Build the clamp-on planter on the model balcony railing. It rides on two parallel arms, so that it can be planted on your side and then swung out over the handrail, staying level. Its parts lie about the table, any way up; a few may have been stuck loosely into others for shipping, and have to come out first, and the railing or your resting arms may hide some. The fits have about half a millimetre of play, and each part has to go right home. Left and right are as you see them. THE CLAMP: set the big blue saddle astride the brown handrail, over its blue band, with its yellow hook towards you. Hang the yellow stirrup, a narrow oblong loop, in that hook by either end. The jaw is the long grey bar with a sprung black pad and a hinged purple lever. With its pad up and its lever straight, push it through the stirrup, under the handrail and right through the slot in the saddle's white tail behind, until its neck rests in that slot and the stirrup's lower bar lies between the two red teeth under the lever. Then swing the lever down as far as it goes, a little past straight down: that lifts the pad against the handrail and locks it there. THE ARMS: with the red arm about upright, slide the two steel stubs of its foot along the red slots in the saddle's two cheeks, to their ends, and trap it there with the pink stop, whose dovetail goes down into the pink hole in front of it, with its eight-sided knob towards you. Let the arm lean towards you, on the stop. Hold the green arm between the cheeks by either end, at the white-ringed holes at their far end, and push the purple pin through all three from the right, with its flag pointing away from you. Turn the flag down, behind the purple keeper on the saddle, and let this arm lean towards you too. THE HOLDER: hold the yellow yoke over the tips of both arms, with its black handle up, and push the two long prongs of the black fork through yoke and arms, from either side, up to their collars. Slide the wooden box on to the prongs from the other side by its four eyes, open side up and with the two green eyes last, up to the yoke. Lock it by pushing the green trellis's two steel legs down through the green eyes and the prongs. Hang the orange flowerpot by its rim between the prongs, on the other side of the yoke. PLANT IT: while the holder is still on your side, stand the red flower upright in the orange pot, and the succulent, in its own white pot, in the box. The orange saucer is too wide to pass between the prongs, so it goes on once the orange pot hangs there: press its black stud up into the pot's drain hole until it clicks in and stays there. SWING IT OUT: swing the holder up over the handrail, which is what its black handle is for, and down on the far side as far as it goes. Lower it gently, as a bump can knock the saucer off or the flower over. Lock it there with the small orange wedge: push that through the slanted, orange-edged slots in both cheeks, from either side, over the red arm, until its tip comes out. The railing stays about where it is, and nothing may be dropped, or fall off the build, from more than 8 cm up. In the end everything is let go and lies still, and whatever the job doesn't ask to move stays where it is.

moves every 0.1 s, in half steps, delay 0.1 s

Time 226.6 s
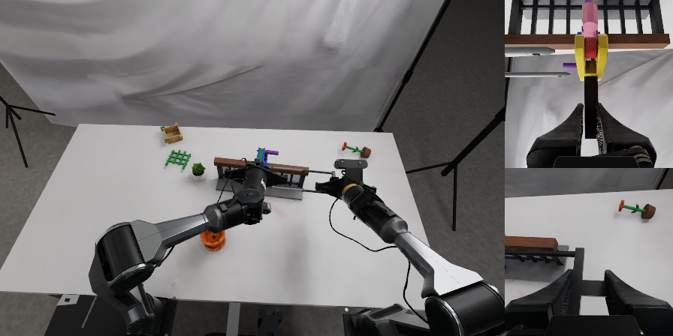C555 R562684365501570572600506492033 L504665367513552585401502514014

R491502502
R498504502
R504508501497504497490
R506508501495504497490
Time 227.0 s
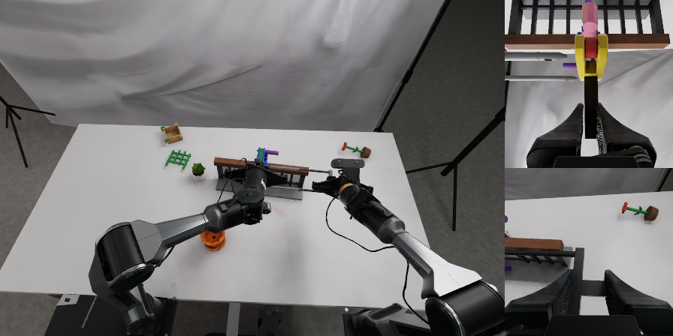C555 R559683365501569572599507492033 L504665367513552585401502514014

R506508501495502495490
R506508499497502495490
R504508499
R502506498
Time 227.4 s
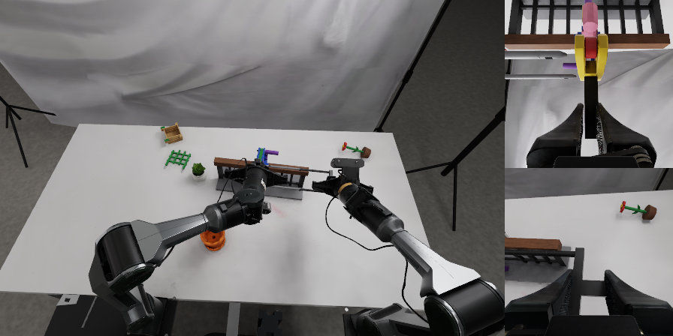C555 R560683365502570572599506491033 L504665367513552585401502514014

R502506498
R502504498
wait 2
R495502497
R489502495500502498490
